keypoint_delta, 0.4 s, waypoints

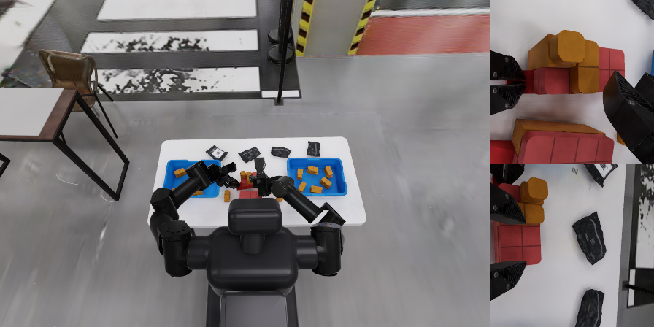R 38 1320 713, -9 78 62, 99 1 12, 46. L -77 1399 700, 56 82 9, 14 1 -99, 4. Camera 1437, -2 86 52, 100 2 0

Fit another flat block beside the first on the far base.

R550499514476503497539504494 L497503499498502503499502494
